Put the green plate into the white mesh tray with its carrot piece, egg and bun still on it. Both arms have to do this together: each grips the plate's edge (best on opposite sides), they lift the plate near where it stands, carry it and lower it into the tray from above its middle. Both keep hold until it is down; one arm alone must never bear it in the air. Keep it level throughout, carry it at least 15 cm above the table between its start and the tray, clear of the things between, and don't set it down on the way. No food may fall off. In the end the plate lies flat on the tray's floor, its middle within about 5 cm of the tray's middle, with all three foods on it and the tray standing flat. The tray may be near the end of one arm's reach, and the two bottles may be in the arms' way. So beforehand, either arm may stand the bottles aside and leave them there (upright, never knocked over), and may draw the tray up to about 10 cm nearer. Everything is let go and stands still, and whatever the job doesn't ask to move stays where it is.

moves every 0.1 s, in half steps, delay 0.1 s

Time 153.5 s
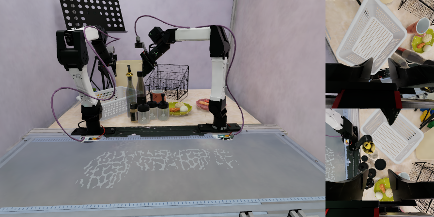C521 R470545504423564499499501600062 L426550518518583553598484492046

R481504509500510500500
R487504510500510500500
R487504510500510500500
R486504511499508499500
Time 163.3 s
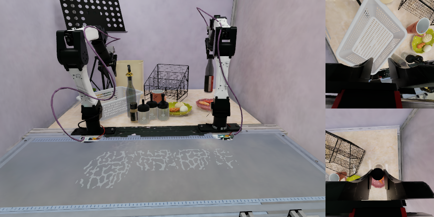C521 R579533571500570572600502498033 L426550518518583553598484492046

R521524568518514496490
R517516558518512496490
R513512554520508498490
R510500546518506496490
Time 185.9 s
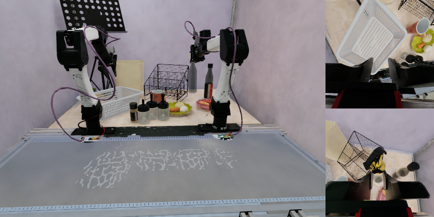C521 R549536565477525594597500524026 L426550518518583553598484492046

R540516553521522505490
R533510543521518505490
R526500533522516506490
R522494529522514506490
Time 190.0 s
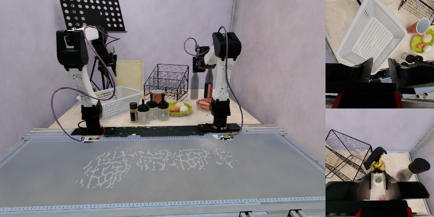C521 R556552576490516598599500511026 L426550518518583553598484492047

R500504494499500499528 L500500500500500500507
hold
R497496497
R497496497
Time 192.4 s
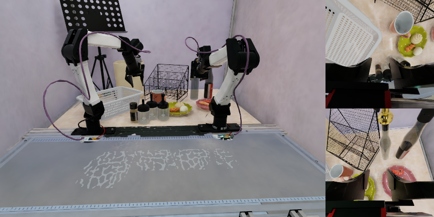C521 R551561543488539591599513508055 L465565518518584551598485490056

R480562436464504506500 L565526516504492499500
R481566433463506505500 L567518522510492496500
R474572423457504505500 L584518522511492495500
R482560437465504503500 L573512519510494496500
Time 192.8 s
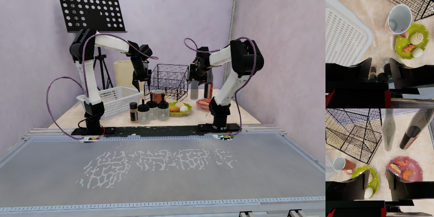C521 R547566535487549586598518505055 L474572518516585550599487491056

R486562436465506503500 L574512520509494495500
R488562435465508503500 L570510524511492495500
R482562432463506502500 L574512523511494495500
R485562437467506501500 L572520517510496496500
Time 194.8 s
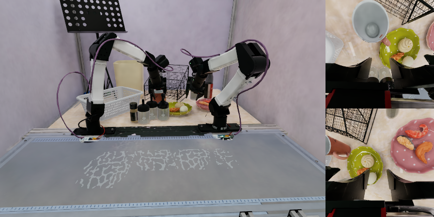C521 R542584518488569571597523494055 L495584521518583553598484492056

R497512494494498497500 L500512497
R497512494494498497500 L499508499
R497512494494498497500
R497512494494498497500
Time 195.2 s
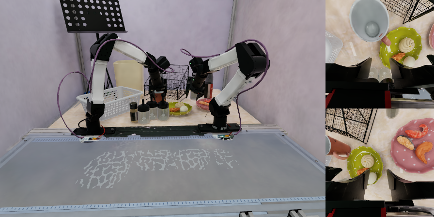C521 R542584518488569571597523494055 L495586521517583553599486491056

R499512496494498497500
R499508496
R500504497
hold
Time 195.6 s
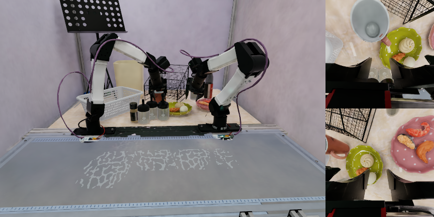C521 R542585518488571570597522494055 L495586521516583554599486492056

hold
R500516497499500499475 L506514500500500500475
R500532497499500499475 L510528502500500500475
R501548499499500499482 L513544502500500500482
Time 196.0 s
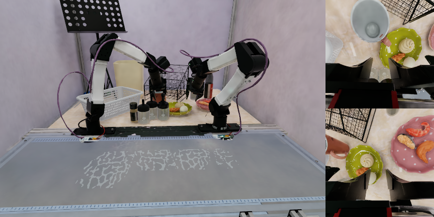C521 R542586518488571569597522494040 L495586521516583554599486492041

R501552501 L511554500
R500532508 L510540502
R497522514508502503500 L510530504
R494516517510502504500 L508522506
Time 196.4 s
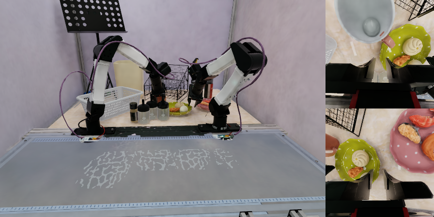C521 R543595516489574566598519494030 L495594521515584553599488492031

R495518515507502504500 L507522504
R497518511506500503500 L504524502
R497512511506500503500 L504522502
R497510511507500504500 L504518502
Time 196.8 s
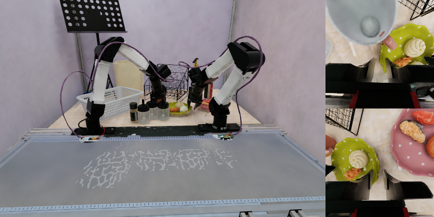C521 R542599516489573567598520494030 L496598521516583553599487492031

R498508510506502503500 L504514502
R498508510 L504514502
R498508510 L503516500
R500506508 L501512501
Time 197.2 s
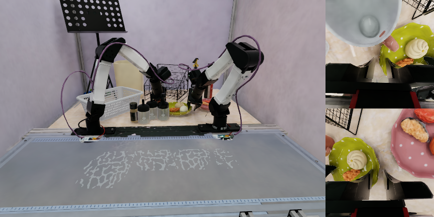C521 R542601517489573568598520494030 L496600521516583554599486492031

R501502507 L500508500
R500498508
R500496508
R501496507
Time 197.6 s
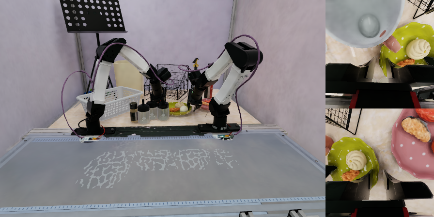C521 R542602517489572568598521494030 L496601522516583554599486492031

R501496504
R501496504
R501498504
R501498504
R503496506
R501496504
R501498504
R503498506
R501498504
R501498504
R501498504
R501498504
R501498504
R501498504
R501498504
R501498504
R503498503
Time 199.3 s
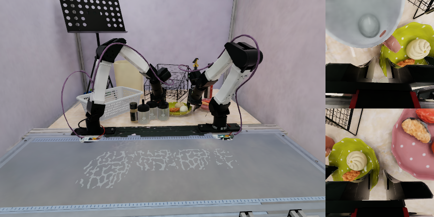C521 R542602517488572569598521495030 L496601522516583554599486492031

hold
hold
hold
R501500501500500500470 L500500500500500500470
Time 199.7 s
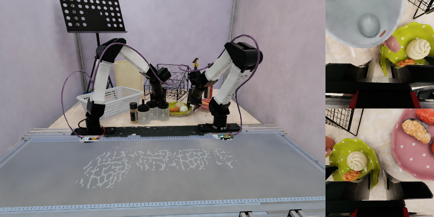C521 R542602517488572569598521495030 L496601522516583554599486492031

R501500501500500500470 L500500500500500500470
R501500501500500500480 L500500500500500500480
R504504496499498496487 L499502499500500500490
R503504497499496496487 L499502499500500500490
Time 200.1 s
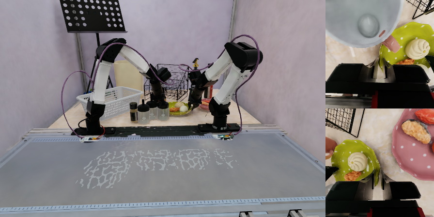C521 R541601518488571570597523493014 L497601522517583554599485492012

R504504496499496496487 L499502499500500500490
R504504496
R504504496499496496490
R502504496499496496490
R504504496499496496490
R502504496499496496490
R504504496499496496490
R502504496499496496490
R504504496499496496490
R503504494499496496490
R504504496499496496490
R503504494499496496490
R504504496499496496490
R503504494500496494490
R504504496499496496490
R503504494499496496490
R506504497500496494490
R503504494500496494490
R504504496500496494490
R507500496500498497490 L503500497
R510498496500500500490 L509498495
R516498493 L514496492
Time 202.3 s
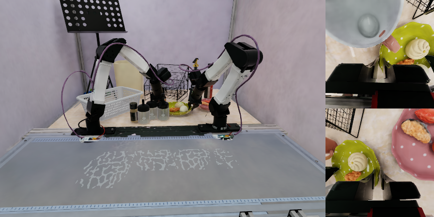C521 R542601518488571570597524493013 L497601522517583554599485492012

R519496488 L522494488
R526492484 L529490487
R532490481499496496490 L533486485
R530486482500494494490 L534480484
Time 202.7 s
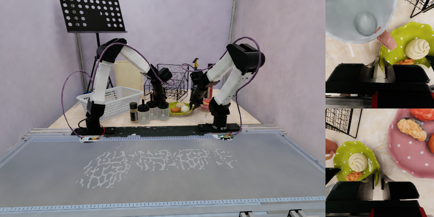C521 R544601517488570570596527490012 L499601520517582554598484493012

R526480484502490493490 L530474485
R520472486502488493490 L524464488
R516464491504488493490 L520454492
R513450493504488493490 L517442495504500504490
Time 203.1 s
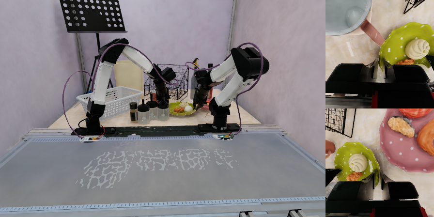C521 R549599514489571570595527487011 L503600518518583553598484492012

R510438496506486492490 L514432498
R508412500504486490490 L511408500
R504392504504486490490 L508388503506498500490
R498370504506484492490 L503366503506498500490
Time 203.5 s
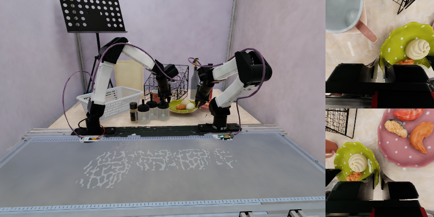C521 R551594513490571569595527486011 L506594517517583553599485492012

R493360504507484493490 L496352501507498502490
R490352501507484496490 L493342498507500502490
R489350503507484496490 L492338497507500499490
R484362501506482497490 L486348494507498499490
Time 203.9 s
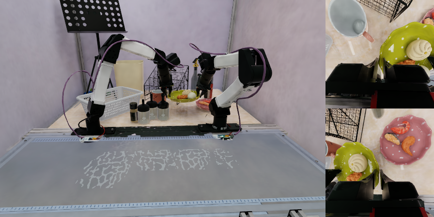C521 R553577514493571570596524485011 L507579518516583553599486493012

R479374501504480499490 L483360491506496500490
R466398502503476500490 L469382488504494499490
R455416502501474499490 L458402485503492500490
R431442505500470497490 L437432483501488499490
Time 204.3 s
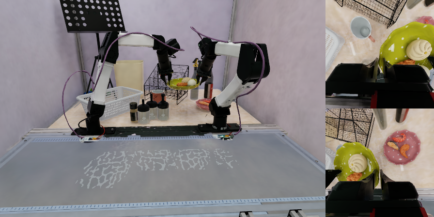C521 R551560516491570571596525488011 L506562518514582555599486495012

R409450509501468499490 L417442485501484499490
R422456511506472500490 L429444493506488494490
R419462513507474502490 L428448494507488493490
R416466516510474502490 L428456500509488492490
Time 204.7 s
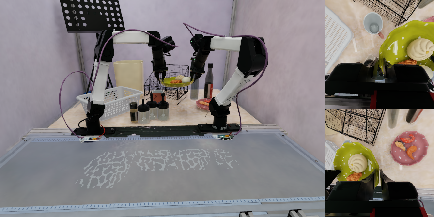C521 R540557517485573567597524496011 L495559515507584553599490502013

R417468518508476500490 L429460504509486492490
R409468523510474502490 L421460506510486490490
R407466525511474500490 L419458508512484489490
R416466522511476500490 L426462507512486489490
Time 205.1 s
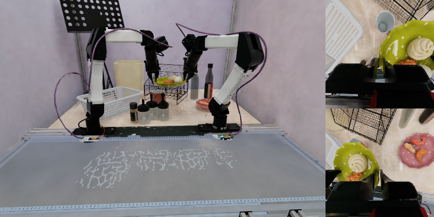C521 R530558519480573565597524503011 L485559514503585553599491508013

R409466523511476500490 L422460508512486489490
R409466523511476500490 L421462509513486490490
R417468521510478499490 L429466509513486490490
R413470519510478499490 L425468511512486492490
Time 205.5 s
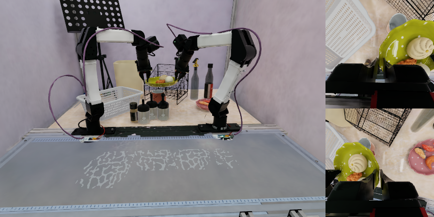C521 R517557522474573563596524511011 L473559513500585553598490516012

R412470520508478500490 L422468511512486492490
R420472518508480500490 L430470511512488492490
R415474518508478500490 L426472509512486492490
R413474516508478500490 L425472508512486492490
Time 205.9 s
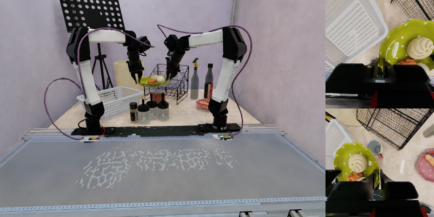C521 R505557525469572562595525518011 L462559513496584553597490523012

R420474515507478499490 L430474508510488493490
R413476516507476499490 L425474508511488495490
R412476515507476499490 L423476507511488495490
R419478511507476499490 L432478504510490496490
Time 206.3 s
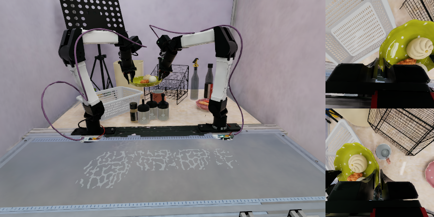C521 R493557528465572560594526524010 L451559513493584554595489531012

R415480509509474497491 L426478504510488496490
R413480511509474497491 L425480502510490496490
R419480508507474496491 L432482504510490496490
R414480508507474496491 L425482502509490497490
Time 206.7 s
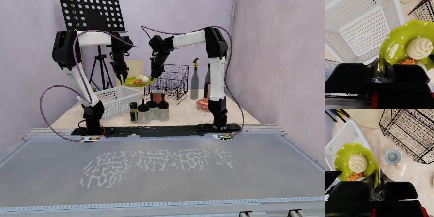C521 R481558531461571558592526530010 L440559512489584554592488538012

R415480509507474496491 L426482504509490497490
R425480508507476496491 L435484504509492497490
R421484506506474494491 L432486504509494497490
R421486504506474494491 L431488502507494499490
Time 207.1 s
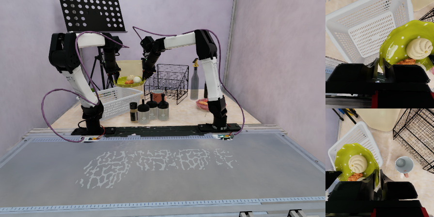C521 R468559534456571555589527536010 L428560512485584553588487545012

R429482504507476493491 L438486504510496499490
R429484501507476493491 L438488504508498500490
R438484498507478493491 L446488504508500500490
R442484500507480493491 L449488507508500500490
